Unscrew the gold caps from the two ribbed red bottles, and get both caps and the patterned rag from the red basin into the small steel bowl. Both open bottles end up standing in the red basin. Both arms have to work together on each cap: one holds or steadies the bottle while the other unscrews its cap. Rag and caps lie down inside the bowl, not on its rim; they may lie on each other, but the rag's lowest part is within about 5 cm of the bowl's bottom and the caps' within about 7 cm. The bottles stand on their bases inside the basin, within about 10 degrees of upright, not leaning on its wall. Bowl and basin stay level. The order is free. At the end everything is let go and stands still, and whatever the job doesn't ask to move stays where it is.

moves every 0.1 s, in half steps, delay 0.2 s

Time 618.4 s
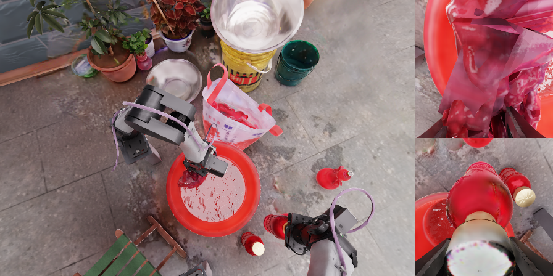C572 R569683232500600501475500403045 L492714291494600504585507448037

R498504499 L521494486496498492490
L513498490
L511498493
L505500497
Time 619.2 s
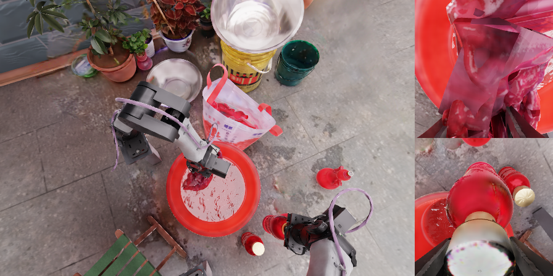C572 R569684232499600500475500403045 L496712289500600501586501449036

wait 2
R484500510 L490500515499496502490
R469500519 L484500530499490502490
R448500533 L468500554499480502490
R430496547 L457500573499472502490
R424490554 L454500584500468500490
R425484556504504495490 L457500580500468500490
R431478555505506494490 L460500576500470497490
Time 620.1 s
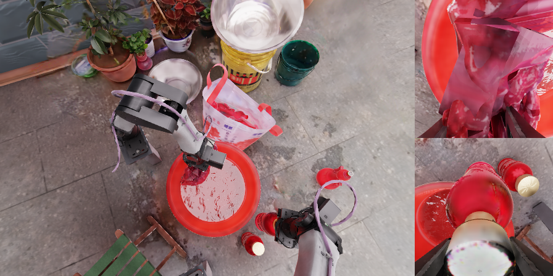C572 R559687237496600497478496403045 L490712299498600501592502460036

R435474556506508492490 L460502576500470497490
R435474556506508492490 L459502577500470497490
R434476555508508493490 L458502579500472500490
R431476552507508495490 L459502577500474500490
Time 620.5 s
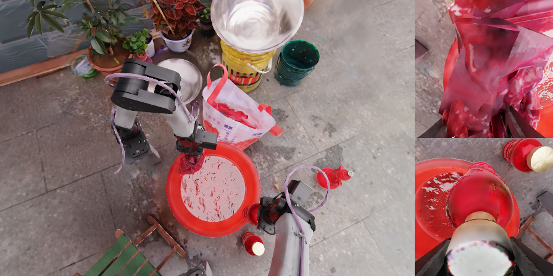C572 R547687246497600497479496402045 L483712311499600500597501478036

R430478549505508497490 L458502576500476500490
R429476551505508497490 L455504576500478500490
R429478554505508497490 L455504576500480500490
R430476557505508497490 L456506578500484500490
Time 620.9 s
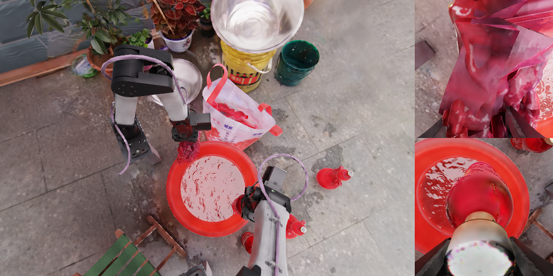C572 R535687254498600497480496402045 L478712324499600500600501496036

R432476561505510497490 L459508577500486500490
R432480563504510498490 L460510576500490500490
R430488559501510498490 L459512575499492502490
R429494554500508500490 L460516573499496504490
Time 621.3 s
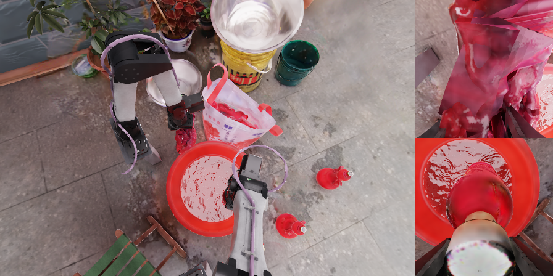C572 R523684262499600499479499402045 L473712338501600501599499511036

R426494548498508499490 L463518573498496503490
R427492547498508499490 L467522574496498505490
R427492550498508499490 L466522572496500505490
R431500552501508498490 L467524571496502505490
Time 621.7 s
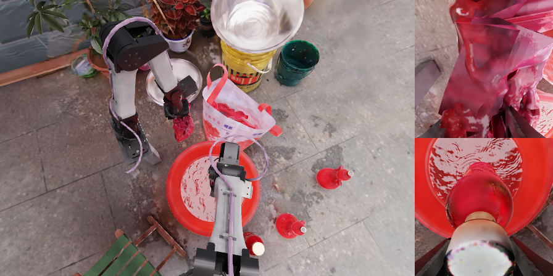C572 R511685270499600499479498402045 L468713352502600502598498521036

R431508552501508498490 L465526567495504506490
R437524547500506500490 L465528564492504507490
R442538541498506499490 L467530564492506507490
R455554534 L469532562492506507490
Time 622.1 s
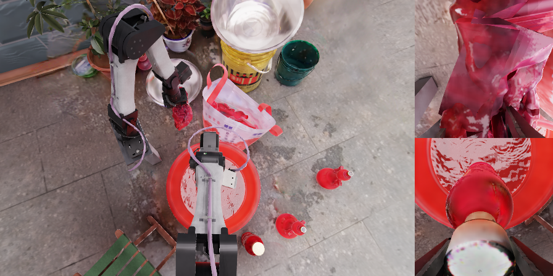C572 R499688279499600499479499402045 L466715367503600504597497524036

R465564528501506498490 L471534559489508507490
R479572524504506498490 L472534557489508507490
R487574523506504499490 L472534557489508507490
R493576522508504499490 L472534554489506507490
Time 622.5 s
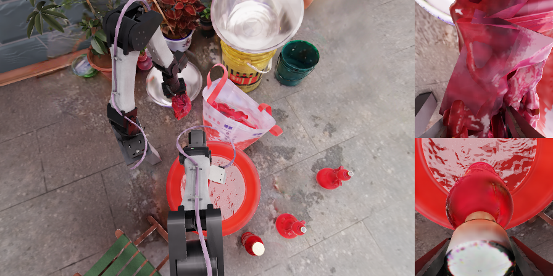C572 R493700281499600495478495403045 L464718382502600504597497525036

R495580519508502499490 L471538553489506507490
R496582512506502499490 L471538553488506506490
R495586506 L471540553488506506490
R496580502 L471540553488504506490
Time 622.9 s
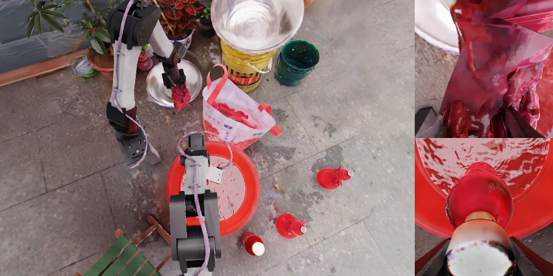C572 R493713283499600498477498403045 L463721396502600505597497525036

R496570502 L472540552488504506490
R495548506 L471540549488504506490
R496530512 L471542549486504504490
R495520516507500498490 L470542550486504504490
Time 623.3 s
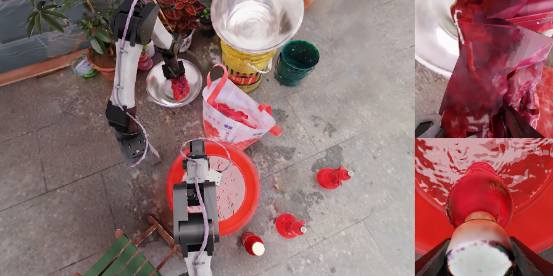C572 R493726281499600496476496403045 L461725410502600505597497525036

R496518518507500498490 L470544550486504504490
R496522515 L471552546486504504490
R496524512 L473558540486504504490
R495524509 L476574530483502505490
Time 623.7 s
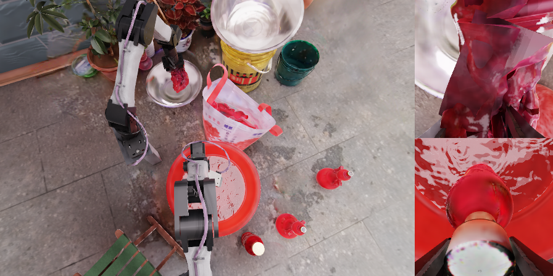C572 R493730282499600498476497403045 L459728425502600506597497525036

R495524509 L477586520483502505490
R496514512 L477600500483502505490
R496506512 L478608483485502503490
R496500512 L478612470486502504490
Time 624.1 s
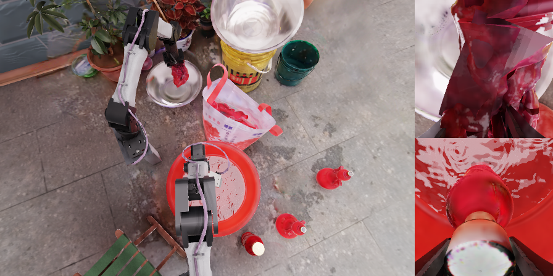C572 R493734281499600497476497403045 L458737435501600505597497525036

R496500512 L481612469488502503490
R496500512 L476600473490502503490
R496500512 L469586478493502502490
R497500510 L463572479
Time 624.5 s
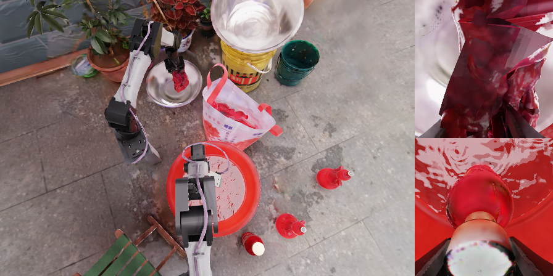C572 R493734282499600497476497403045 L457751433500600501597499525036

R497500510 L459564481
R498502509 L470550484
R501500508 L472550483
R502502504 L475548483
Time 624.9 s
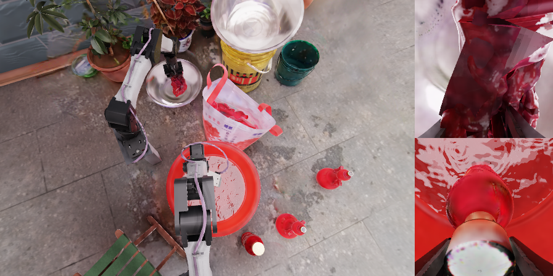C572 R492734282500600497476497403045 L453758432500600500597500525036

R502502504 L475550483
R502500504 L475544480
R502502504 L476544479
R502502504 L479542481
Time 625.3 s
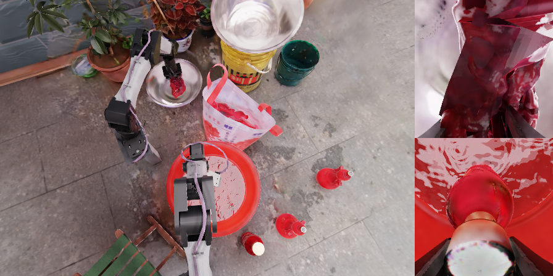C572 R492734282500600497476497403044 L451761432500600500597500525036

R502500504 L478542483
R502500504 L478544480
L475544477
L477540477
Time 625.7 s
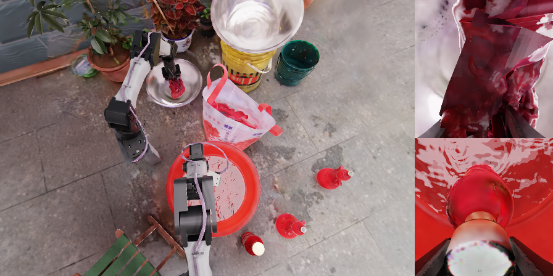C572 R492734282500600497476497403044 L450763432500600500597500525036

L482536481
L486530482
L488528483
L488528480
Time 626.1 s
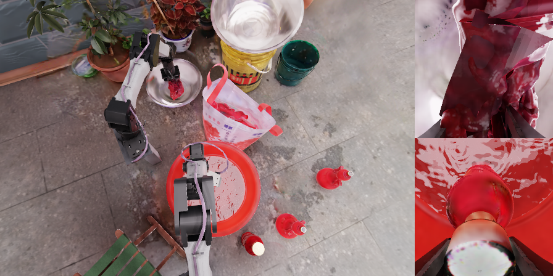C572 R492734282500600497476497403044 L449765432500600500597500525036

L486528479
L488526480
L490518484
L495508493
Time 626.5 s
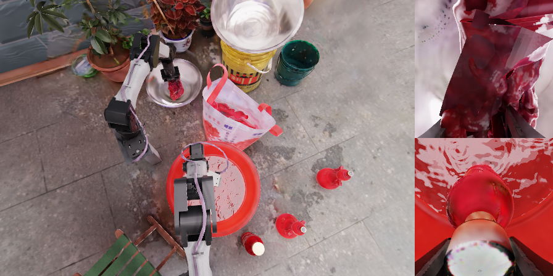C572 R492734282500600497476497403044 L448767430500600499597500524036

hold
L502496504
L502496504
L500496503
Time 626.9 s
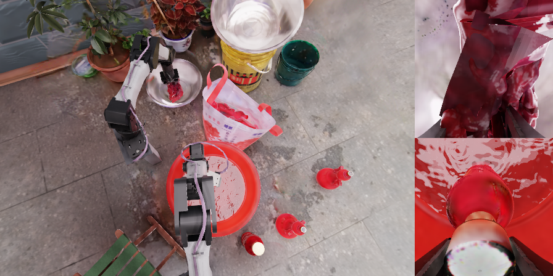C572 R492734282500600497476497403044 L447769429500600498597501524036

L500496503
L502496501
L502496501
L502496501
L502496501
L500496503
R499500502502500501540 L500496503500500500540
R499500502502500501540 L500496503500500500540
R500500500500500500540 L500496503500500500537
R499502476489500501509 L500496503501500498506
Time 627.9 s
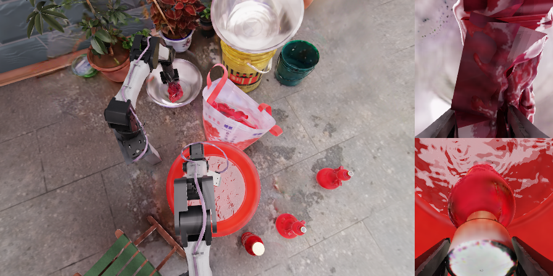C572 R492734286500600503476503403081 L447769429500600498597501524073

R499502469486500502500 L502496504
R499502469486500502500 L503496502
R498502470486500502500
R498502473489500501500
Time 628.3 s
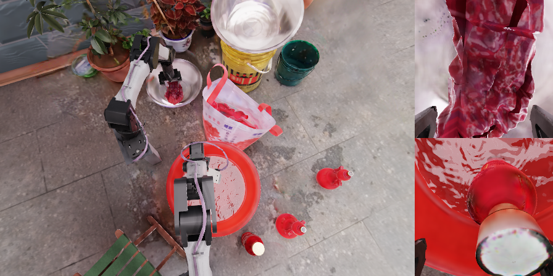C572 R492734286500600504476504403089 L447769429499600498597501524077

R497504478493502509500 L503496502
R498506480498502519500 L503494505
R498508483505504532500 L502476507503508500500
R501510486511506541500 L502460507503514500500
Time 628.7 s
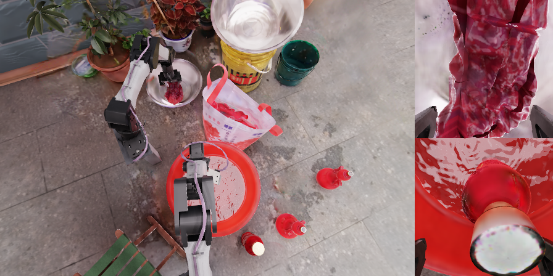C572 R492734285497600502476501403089 L446769428499600498597501524077

R497504498516506548500 L503434510503526500500
R490498513523506551500 L502418517503534500500
R484494520527504552500 L503410515503540500500
R480496515529502554500 L503410510503542500500
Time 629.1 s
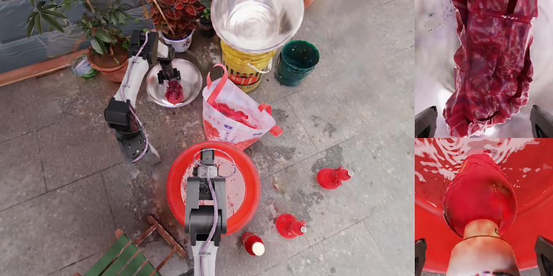C572 R494737281478597505469498405089 L446761428499600497599501515077

R480498512528502555500 L502416491500548500500
R481502508525502555500 L503422477499552502500
R480510499522502556500 L506434464499556502500
R477514490522502556500 L509442456500556500500
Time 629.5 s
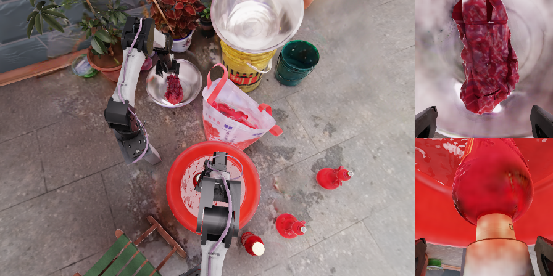C572 R494735285456588519465502406089 L447746428500600499600500494077

R477512487522502556500 L515456448500558500500
R479506488524502557500 L521464445503560500500
R481502492524502557500 L524474440503560500500
R481498495525502558500 L524480437504560498500
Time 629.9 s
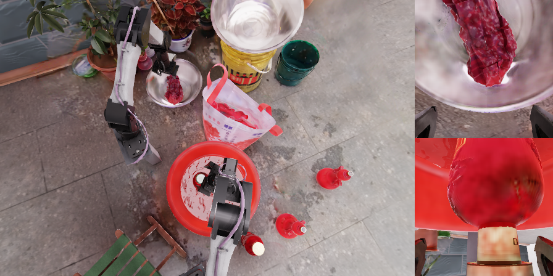C572 R493738284437572527460500408089 L447736419499600497595500469077

R483494502527502560500 L524482437506560499500
R483490505528504558500 L524482437507558498500
R486486502521502545500 L524482440507558498500
R486484499515500530500 L526484441507558498500
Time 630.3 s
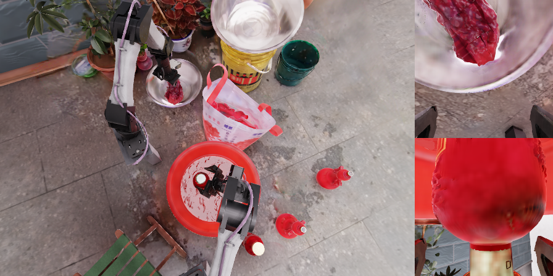C572 R493741283422552536457499410089 L450733405499600496582498443077

R487482500511498519500 L526484441507558498500
R490484503510498513500 L526484439507558498500
R491490498507498511500 L524484437504558498500
R491494495505498509500 L524486437504558498500
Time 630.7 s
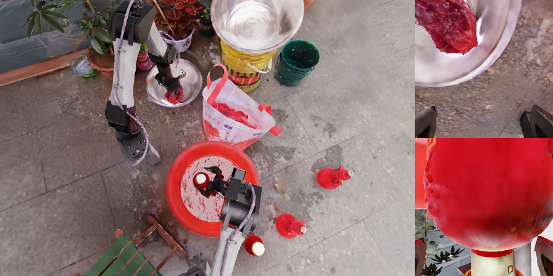C572 R492740284419543539456499410089 L453729393499600497563498422077

R493498492502498507500 L524486437504556498500
R495502491 L523486432504556498500
R496502492 L522486431504556498500
R498502496 L523486432504556498500
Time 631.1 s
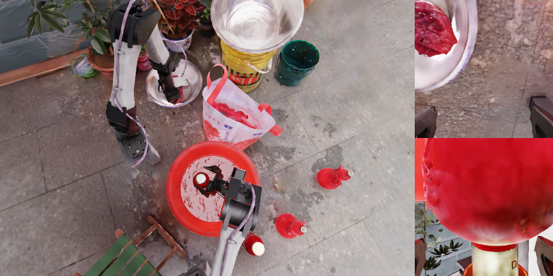C572 R491738284417539539457499410089 L456726380499600497539498408077

L523488432504556498500
L525488430503556500500
L525488430503554500500
L525488430501554498500
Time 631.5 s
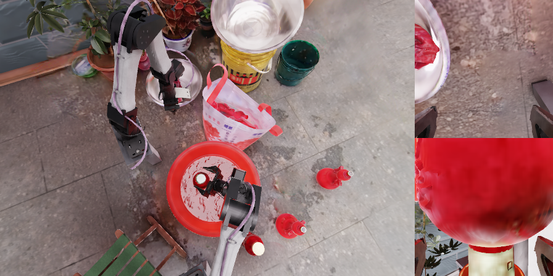C572 R491738284416538539457499410089 L459722367499600498511498401077

L523490429501552498500
L522492428501552498500
L523494426500552500500
L524494425500552500500
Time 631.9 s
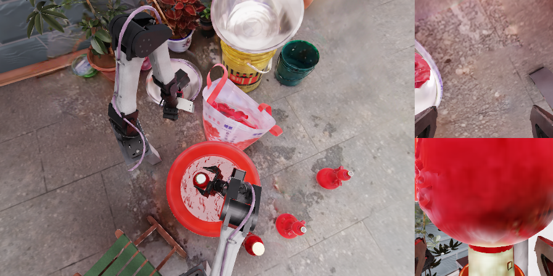C572 R491738284416538539457499410089 L463720355499600499482499402077

L527496427500550500500
L526496426500550500500
L524498425500548500500
L524498425499548502500
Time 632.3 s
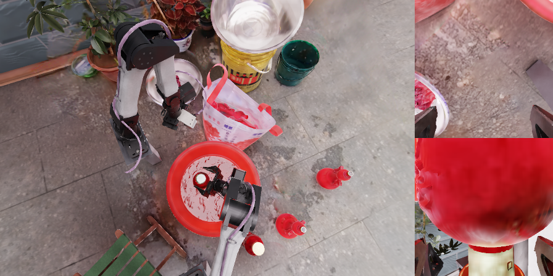C572 R491738284416538539457499410089 L468718343499600500455499411077

L525498423499548502500
L524500425500546503500
L522500423500546503500
L522502423499544504500
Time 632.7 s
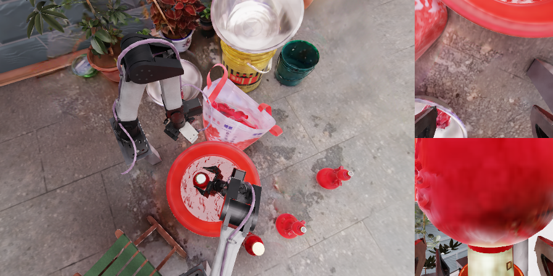C572 R491738284416538539457499410089 L473717330501600500430501428077

L526502426499542504500
L529502428499542504500
L526504426501542506500
L518506425501544508500
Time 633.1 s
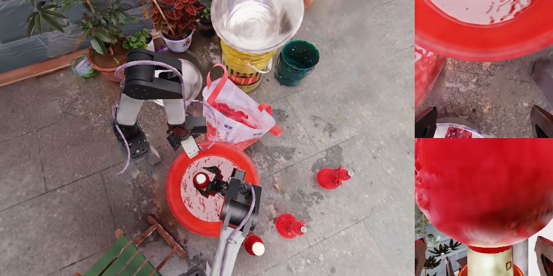C572 R491738284416538539457499410089 L479716318503600500413502450077

L513510426503546510500
L510514429503548512500
L505516433504548514500
L505516433504548514500
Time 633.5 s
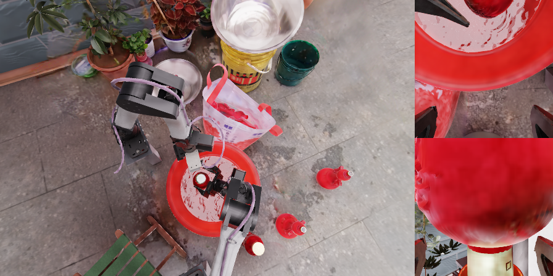C572 R491738284416538539457499410089 L487715304505600499404505473077

L494516459504534514500
L492518465506532512500
L488520470506530515500
L493520464507532513500
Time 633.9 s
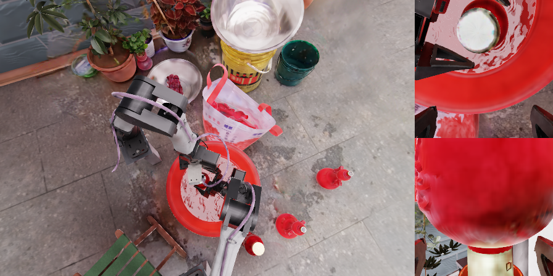C572 R491739284417539539457499410089 L491715294505600498400505495077

L493518474506524512500
L489518481506520512500
L485520490506518512500
L486522486506518512500
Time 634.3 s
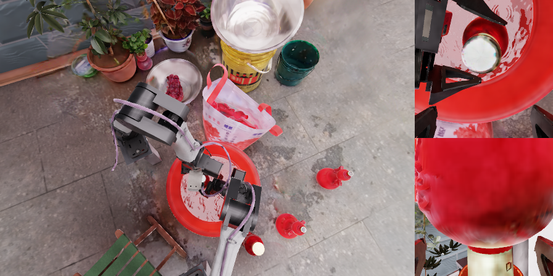C572 R491739284417539539457499410089 L493715288505600498400505508077

L488522486507518511500
L488520486507516511500
L487520490507514511500
L488520493507514511500
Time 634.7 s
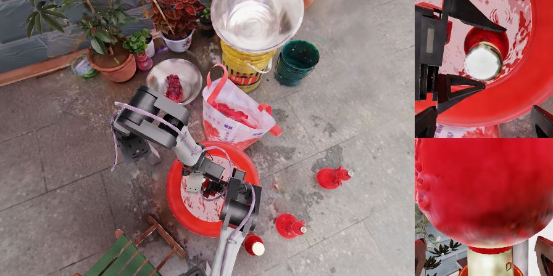C572 R491739284417539539457499410089 L494715284504600498401504516077

L487522494507512511500
L486522499507510511500
L482522504505506509500
L482522506505504509500
